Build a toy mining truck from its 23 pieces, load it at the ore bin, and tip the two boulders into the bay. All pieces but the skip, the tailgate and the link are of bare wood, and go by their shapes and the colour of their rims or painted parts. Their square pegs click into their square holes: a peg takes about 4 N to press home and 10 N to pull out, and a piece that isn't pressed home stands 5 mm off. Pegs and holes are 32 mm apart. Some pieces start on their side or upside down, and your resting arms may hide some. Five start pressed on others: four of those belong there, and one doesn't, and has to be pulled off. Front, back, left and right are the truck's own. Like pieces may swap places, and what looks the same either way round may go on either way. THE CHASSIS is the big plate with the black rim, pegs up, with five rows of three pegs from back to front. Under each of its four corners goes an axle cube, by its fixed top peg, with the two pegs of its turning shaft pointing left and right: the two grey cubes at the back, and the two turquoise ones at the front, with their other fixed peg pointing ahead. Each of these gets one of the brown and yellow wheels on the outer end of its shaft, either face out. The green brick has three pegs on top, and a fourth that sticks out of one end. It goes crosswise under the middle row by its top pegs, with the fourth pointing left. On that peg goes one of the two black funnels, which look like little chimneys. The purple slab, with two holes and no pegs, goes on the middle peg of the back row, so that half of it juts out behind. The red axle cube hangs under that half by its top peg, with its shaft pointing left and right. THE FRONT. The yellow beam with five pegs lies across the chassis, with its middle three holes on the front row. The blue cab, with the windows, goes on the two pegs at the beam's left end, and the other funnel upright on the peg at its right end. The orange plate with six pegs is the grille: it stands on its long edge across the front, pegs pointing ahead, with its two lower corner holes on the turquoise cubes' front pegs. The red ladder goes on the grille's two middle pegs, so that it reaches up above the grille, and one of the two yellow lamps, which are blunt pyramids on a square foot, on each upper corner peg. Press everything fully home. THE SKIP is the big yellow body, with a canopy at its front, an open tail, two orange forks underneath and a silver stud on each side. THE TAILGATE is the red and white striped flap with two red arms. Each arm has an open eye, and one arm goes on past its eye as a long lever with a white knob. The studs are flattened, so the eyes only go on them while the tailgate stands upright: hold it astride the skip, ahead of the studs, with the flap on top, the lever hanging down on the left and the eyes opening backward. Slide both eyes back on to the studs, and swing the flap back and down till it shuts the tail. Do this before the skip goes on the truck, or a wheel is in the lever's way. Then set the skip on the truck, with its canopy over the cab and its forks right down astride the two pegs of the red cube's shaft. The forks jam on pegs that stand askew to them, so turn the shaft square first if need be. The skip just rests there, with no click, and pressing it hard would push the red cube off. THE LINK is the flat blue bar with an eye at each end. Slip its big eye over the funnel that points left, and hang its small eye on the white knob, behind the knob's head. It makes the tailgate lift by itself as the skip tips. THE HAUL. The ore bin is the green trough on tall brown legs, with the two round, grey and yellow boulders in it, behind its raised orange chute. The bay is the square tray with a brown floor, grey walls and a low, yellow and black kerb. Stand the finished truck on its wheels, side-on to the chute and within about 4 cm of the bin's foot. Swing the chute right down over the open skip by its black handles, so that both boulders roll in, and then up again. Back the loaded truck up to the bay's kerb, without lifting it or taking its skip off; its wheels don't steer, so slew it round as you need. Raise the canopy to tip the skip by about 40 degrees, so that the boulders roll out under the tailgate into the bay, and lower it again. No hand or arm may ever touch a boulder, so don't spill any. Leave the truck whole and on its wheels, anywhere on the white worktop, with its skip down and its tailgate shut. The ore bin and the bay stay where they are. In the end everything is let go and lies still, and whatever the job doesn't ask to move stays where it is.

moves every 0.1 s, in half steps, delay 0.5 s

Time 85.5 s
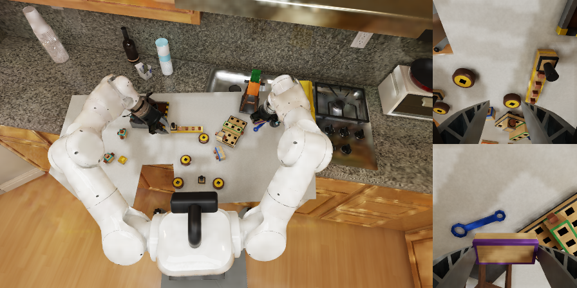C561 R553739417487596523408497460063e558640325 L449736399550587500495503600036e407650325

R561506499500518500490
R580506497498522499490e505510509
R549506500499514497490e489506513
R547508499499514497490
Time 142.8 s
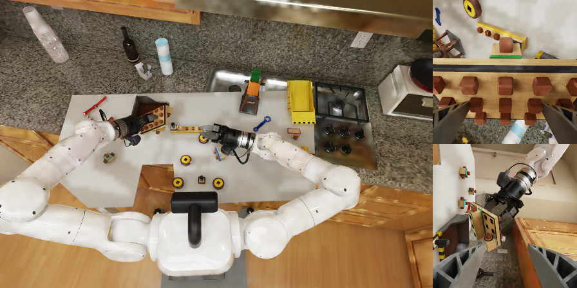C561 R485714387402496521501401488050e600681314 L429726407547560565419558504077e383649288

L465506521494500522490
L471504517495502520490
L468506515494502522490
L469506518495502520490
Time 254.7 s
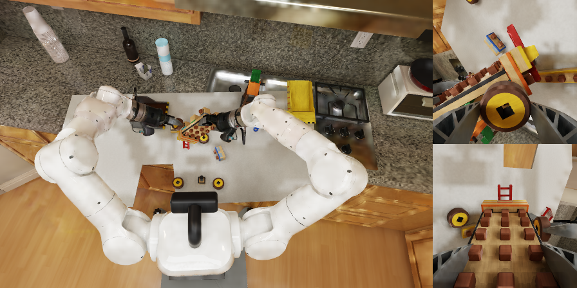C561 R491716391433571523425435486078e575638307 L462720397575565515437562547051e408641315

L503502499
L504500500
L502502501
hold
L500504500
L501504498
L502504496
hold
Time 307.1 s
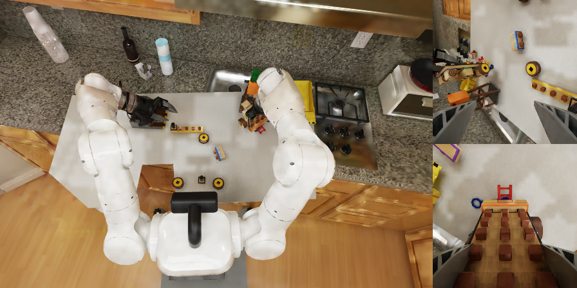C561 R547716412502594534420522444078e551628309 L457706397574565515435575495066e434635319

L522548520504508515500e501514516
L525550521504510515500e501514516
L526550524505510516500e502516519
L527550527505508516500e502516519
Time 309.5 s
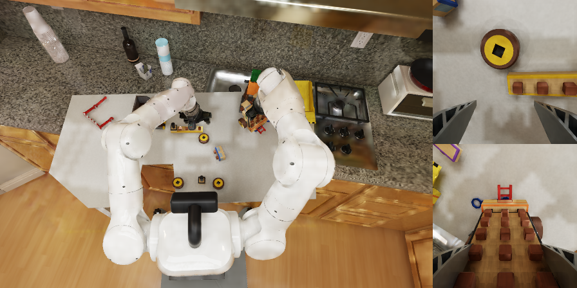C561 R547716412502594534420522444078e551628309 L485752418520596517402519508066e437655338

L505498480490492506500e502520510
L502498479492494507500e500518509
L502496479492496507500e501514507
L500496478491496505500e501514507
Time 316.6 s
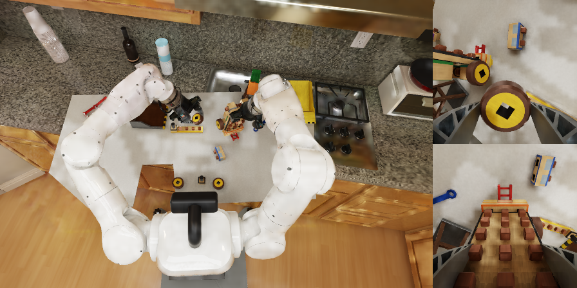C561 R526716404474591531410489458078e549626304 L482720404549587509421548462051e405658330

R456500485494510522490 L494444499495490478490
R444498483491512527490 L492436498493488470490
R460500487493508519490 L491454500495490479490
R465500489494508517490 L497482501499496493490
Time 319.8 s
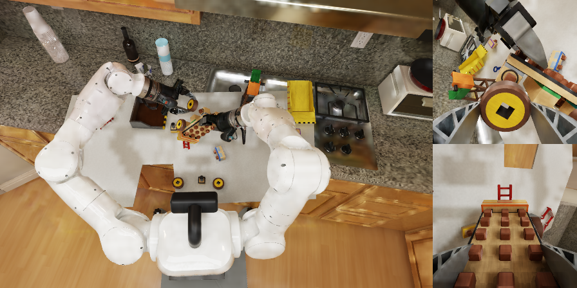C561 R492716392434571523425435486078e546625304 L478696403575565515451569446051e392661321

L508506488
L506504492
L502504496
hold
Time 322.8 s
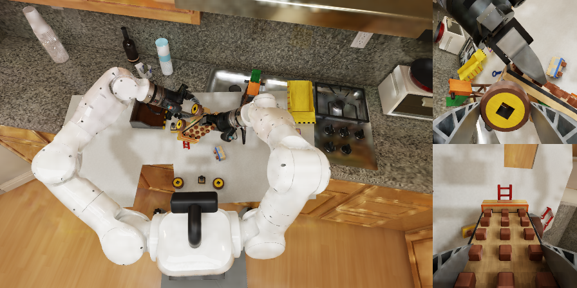C561 R492716392434571523425435486078e546625304 L483697399575564514451569446051e390661319

L500504500
L501504498
hold
L501500498
L504502502
L506504505
L504504504
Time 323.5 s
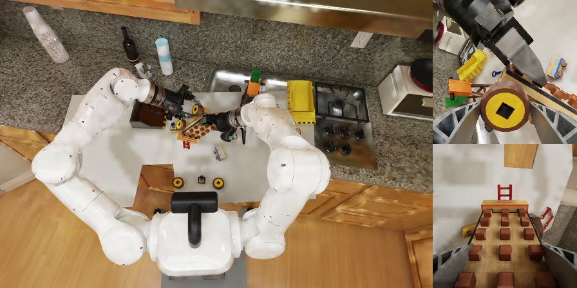C561 R492716392434571523425435486078e546625304 L483698399575565514451569447051e390661319

L504502502
hold
hold
hold
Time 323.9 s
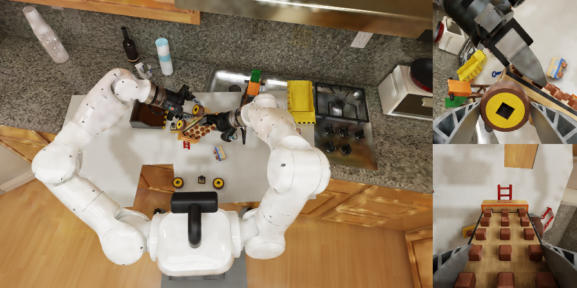C561 R492716392434571523425435486078e546625304 L484698399575564514451569446051e390661319

R497498501 L504504500
R497496501 L507508499
R496494500502500501490 L507508499
R491490500503498504490 L508510497
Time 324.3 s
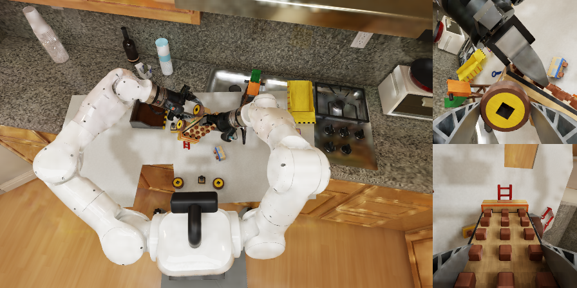C561 R492716392434571523425435486078e546625304 L484699399575565514451569446051e391661320

R489488499 L510510498497502501490
R487488500 L509512495
R487488500 L506510496
R487486500502498505490 L506508496
R491490500 L504504497
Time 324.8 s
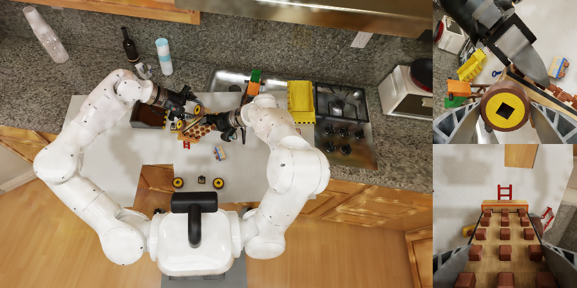C561 R492716392434571523425435486078e546625304 L485699399575564514451569446051e391661320

R496496500501500503490 L501502498
R494496499
R496498498 L500500500501500498490
R501500498498500499490 L499496502
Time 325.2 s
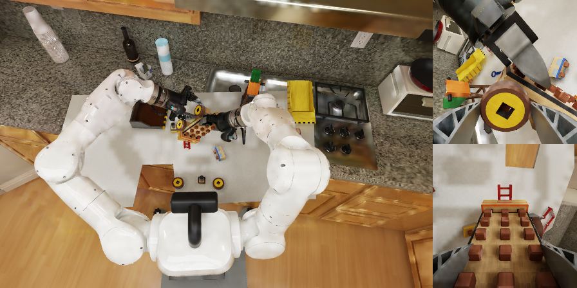C561 R492716392434572523425436486078e546625304 L486700400575565514451569446051e392661321

hold
hold
hold
hold
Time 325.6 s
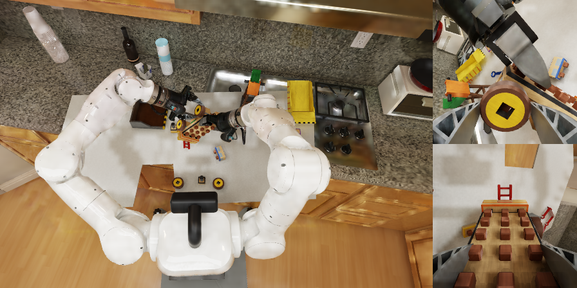C561 R492716392434571524425435485078e546625304 L486700400575565514451568446051e392661321

R497498501 L503502499
R497496501 L504506497
R494492499501500503490 L505508498
R489490499502498505490 L506508496499502502490
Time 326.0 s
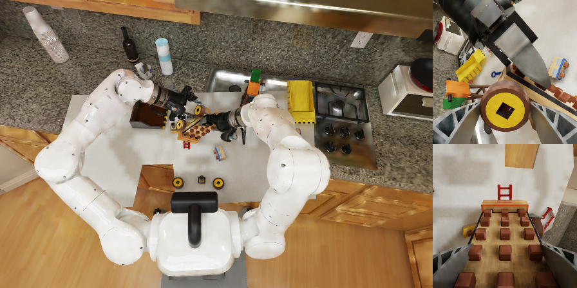C561 R492716392434571523425435486078e546625304 L486700400575565513451569446051e391661321

R485486499504498506490 L506510496
R482484500504498506490 L507512495
R483484498502498505490 L505512494
R483484498502498505490 L505510494
R487488500 L504508496
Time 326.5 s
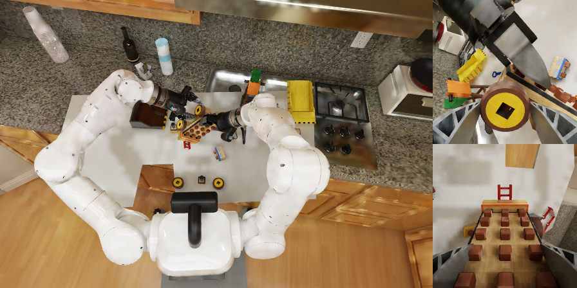C561 R492716392434572523425436486078e546625304 L486700400576564514451569447051e391661321

R489492499501498503490 L502504496
R492494498 L501504498
R494496499499500502490 L500500500
R498500499 L499498502500500500490
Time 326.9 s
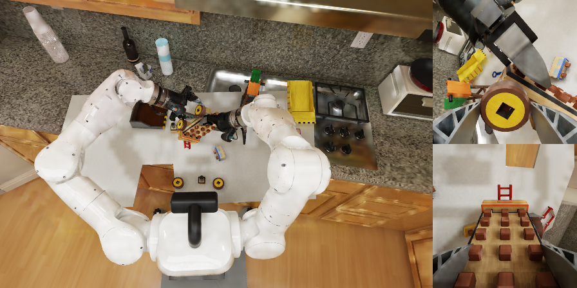C561 R492716392434572524425436486078e546625304 L486700400576564514451569447051e391661321

hold
hold
hold
hold
L500500500500500500517
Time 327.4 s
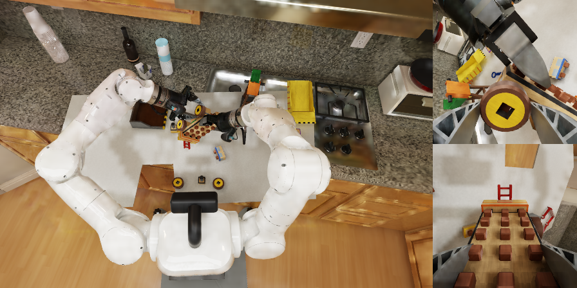C561 R492716392434571523425435486078e546625304 L486700400575564513451569447051e392661321

L500500500500500500517
L500500500500500500514
R504504502
R504502502
hold
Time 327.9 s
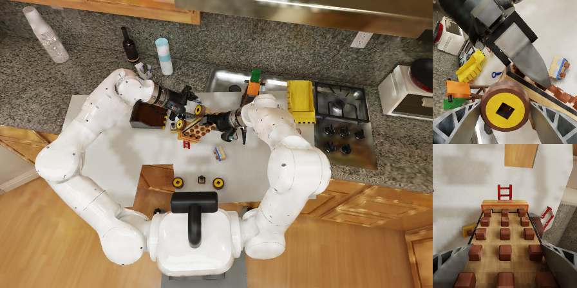C561 R492716392434571523425435486078e546625304 L486700400575564513451569447052e392661321

hold
R515500474
R527500446
R532500431
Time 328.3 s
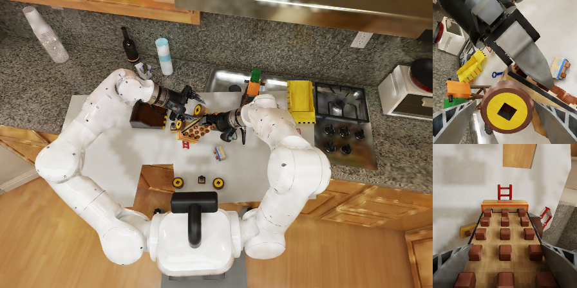C561 R491716392433571523426434485078e546625304 L486700400576564513451569447066e392661321

R516498459
R532498471
R553498470
R564500465
R564498478
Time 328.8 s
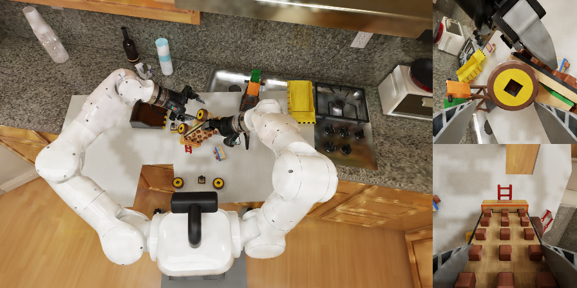C561 R495716385433571523426435486078e549624299 L486700400575564513451569447066e392661321

R570498494
R573496505
R544494506
R539494521
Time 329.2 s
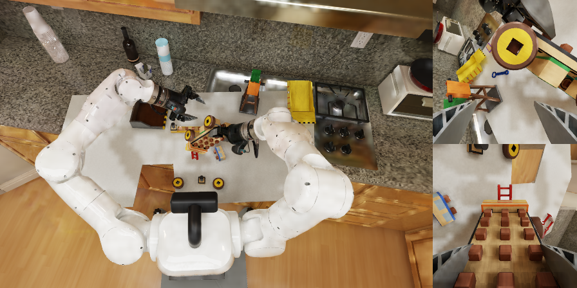C561 R503716378434571523425435485078e555624291 L486700400575564513451569447066e392661321

R548494535
R557498542
R536498527
R514498529e486498529
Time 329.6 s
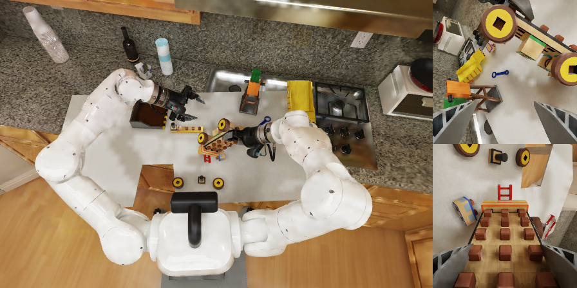C561 R517716376433571523426435486078e565627289 L486700400575564513451569447066e392661321

R501498534e474496539
R504500538
R500498531
R499496524
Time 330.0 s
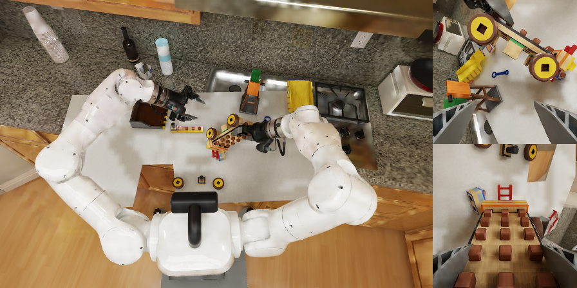C561 R525716381433571523426435485078e570630291 L486700400575564513451569447066e392661321

R497496519
R497496516e477496520
R497498516e472494520
R501500516
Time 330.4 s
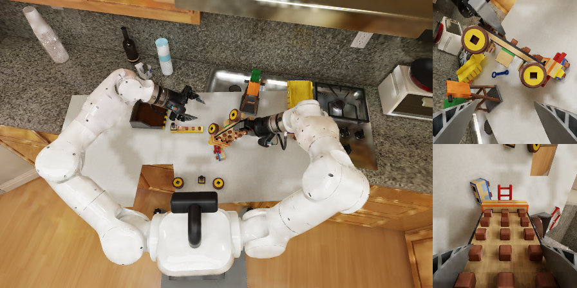C561 R527716388433571523426435486078e567630298 L486700400575564513451569447066e392661321

R503500517
R501498512
R498496504
R497496501
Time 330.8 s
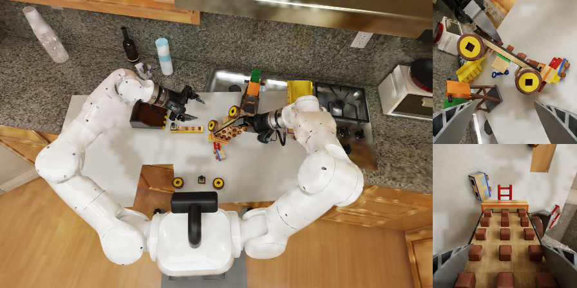C561 R526716391433571523426434486078e565630302 L486700400575564513451569447066e392661321

R497496501
R497496501
R497498501
hold
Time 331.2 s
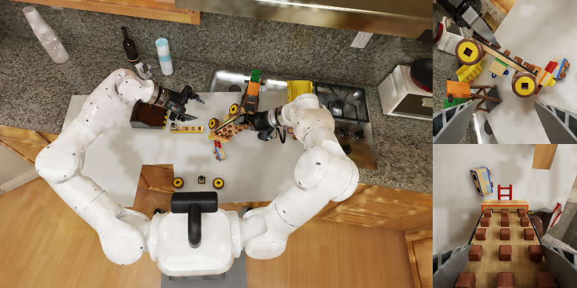C561 R527716394433571523426435486078e564631305 L486700400575564513451569447066e392661321

L469476491
L438454485501500503500
L459480475507504512500
L494528462511510523500
L511540461505512521500
L508540461505510518489
L507548459505512522489
L510546456504512520494
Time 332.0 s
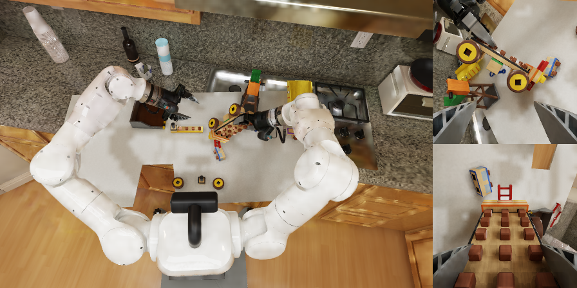C561 R527716394433571523426435486078e564630305 L479696397574566513449568447066e390661318

L510548458505512521500
L510552453505512522500
L511548454504512520500
L511548454504514520500
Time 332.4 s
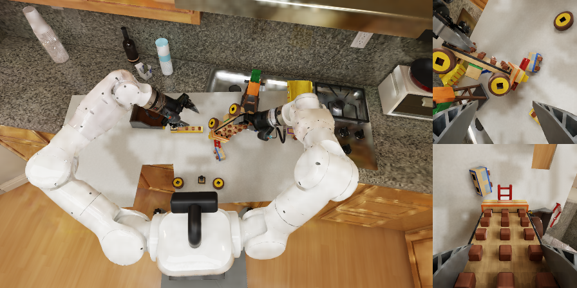C561 R527716394433571523426435486078e564631305 L479702391565575512437563454063e389659316

L510554452503514521500
L510550453503512521500
L509550455503514521500
L510552453503516521500
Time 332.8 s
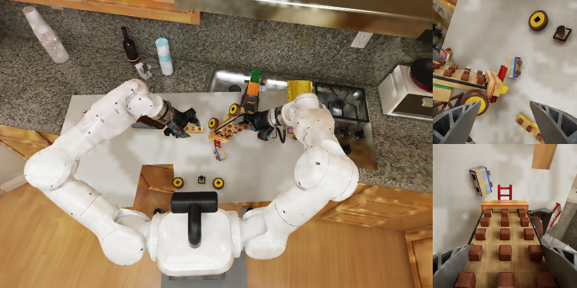C561 R527716394433571523426435486078e564631305 L481714382553584510423552462056e390657315

L509550455500514518500
L509550455499514520500
L510554453500514522500
L509550455501514521500
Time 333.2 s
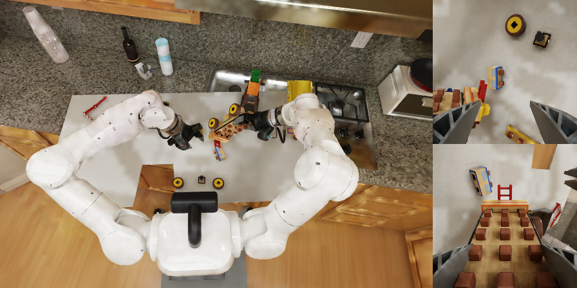C561 R527716394433571523426435486078e564631305 L482723374542590508415542469056e392655316

L506548456499514520500
L507546459497514519500
L505544462498512517500
L503530475499508511500
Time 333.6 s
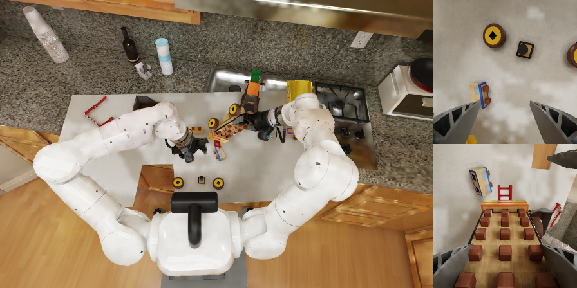C561 R527716394433571523426435486078e564631305 L484734364527596505406528480056e398651319

L503524479497508510500
L504520482497508510500
L503518484498506508500
L504514488499504506500
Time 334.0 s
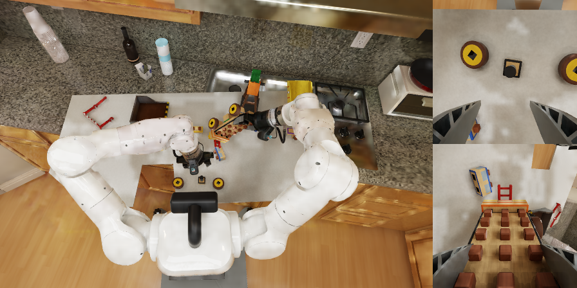C561 R527716394433571523426435486078e564631305 L486743356514599503402514489056e406648323

L504514488499504506500
L504512488499506506500
L503512490499504506500
L503512490499504506500
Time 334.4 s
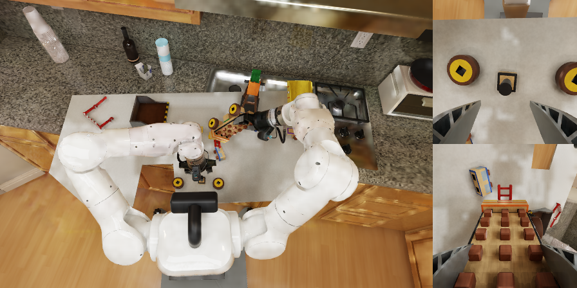C561 R527716394433571523426435486078e564631305 L486748352507600501400507495056e411648325

L502510492
L502504496
hold
hold
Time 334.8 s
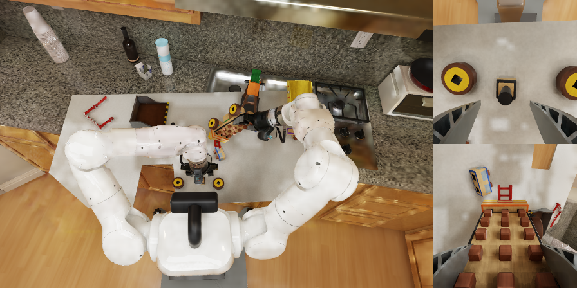C561 R527716394433571523426435486078e564631305 L487751349502600500400502498056e415647327

hold
L500510504500502500500
L501518512
L498528508
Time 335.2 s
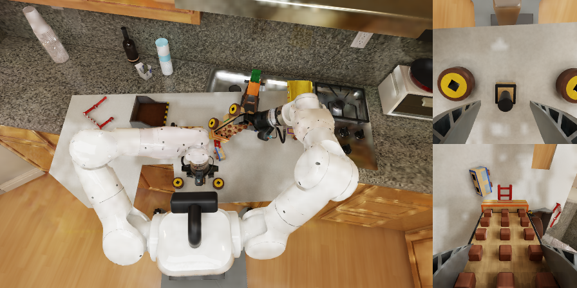C561 R527716394433571523426435486078e564631305 L487752349500600500400500499056e417647328

L498532504
L498530499
L499524497
L498520499
L498518499
L499518497
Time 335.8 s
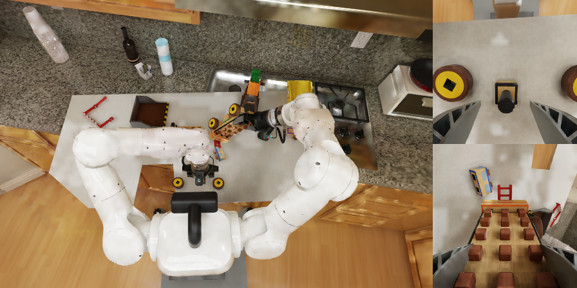C561 R527716394433571523426435486078e564631305 L487756350500600500400500500056e418649329

L501518498
L498514499
L498510499
L498510499
